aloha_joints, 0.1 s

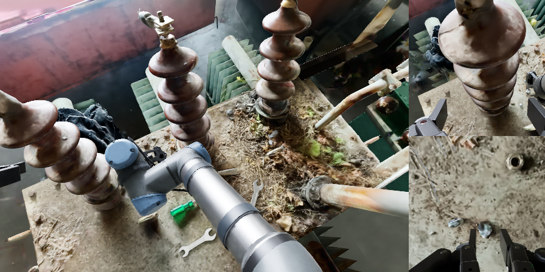R joints 122 -64 104 -130 -90 -264, 426 146 37, 0 0 -100, -91 -42 0, 28. L joints 73 -126 111 -102 -80 -16, 374 345 433, 49 2 -87, 1 -100 -2, 87. Camera 250 -44 857, 39 -3 -92, -4 -100 2
[1.275, -2.201, 1.934, -1.788, -1.402, -0.274, 1.00, 2.125, -1.125, 1.818, -2.267, -1.571, -4.608, 0.32]

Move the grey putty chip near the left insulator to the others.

[1.275, -2.201, 1.934, -1.788, -1.402, -0.274, 1.00, 2.125, -1.132, 1.810, -2.255, -1.570, -4.608, 0.33]
